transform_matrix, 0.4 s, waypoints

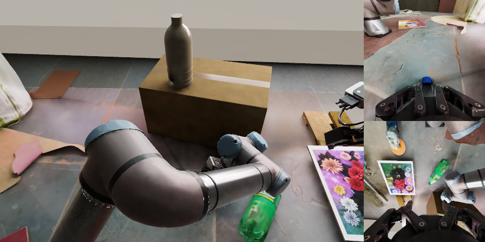R 370 -358 426, 47 -2 -88, 2 100 -1, 88. L 483 -14 20, -18 65 -74, 97 26 -1, 30. Camera -8 -3 866, 72 6 -69, 3 -100 -5
right matrix: -0.881 0.023 0.473 0.370 0.014 1.000 -0.023 -0.358 -0.473 -0.013 -0.881 0.426; gripper: 0.088
left matrix: -0.188 0.966 -0.178 0.483 0.718 0.259 0.646 -0.014 0.671 -0.007 -0.742 0.020; gripper: 0.030

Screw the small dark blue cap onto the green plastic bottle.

left matrix: -0.177 0.966 -0.190 0.483 0.678 0.259 0.687 -0.015 0.713 -0.007 -0.701 0.017; gripper: 0.000
